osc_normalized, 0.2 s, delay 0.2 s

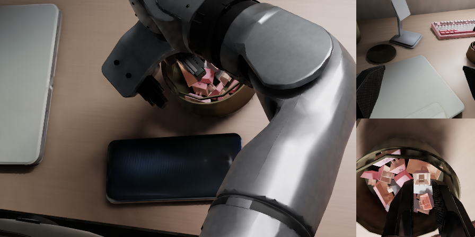R 295 -19 39, 2 6 -100, 64 77 6, 17. L 169 279 190, 90 -36 -26, -36 -93 3, 82. Camera 20 -212 708, 28 27 -92, 17 -96 -23

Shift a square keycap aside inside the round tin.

[0.000, -0.002, -0.002, -0.001, -0.002, -0.013, 1.00, 0.000, 0.000, 0.000, 0.000, 0.000, 0.000, -1.00]
